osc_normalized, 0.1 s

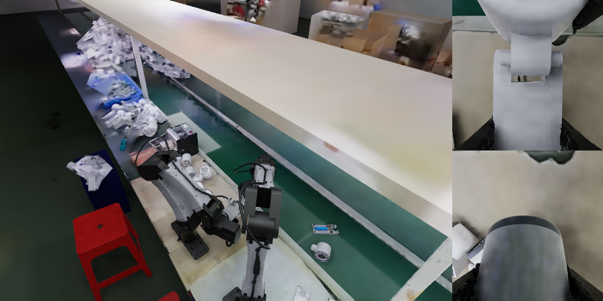R 240 129 118, -13 37 -92, -13 -92 -36, 54. L 173 130 65, 72 30 -63, 20 -95 -24, 40. Camera -238 -383 931, 47 63 -61, 80 -60 0

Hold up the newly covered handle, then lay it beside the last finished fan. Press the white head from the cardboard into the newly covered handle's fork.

[0.003, 0.001, 0.000, 0.000, 0.000, 0.000, 0.73, 0.000, 0.000, 0.000, 0.000, 0.000, 0.000, 1.00]
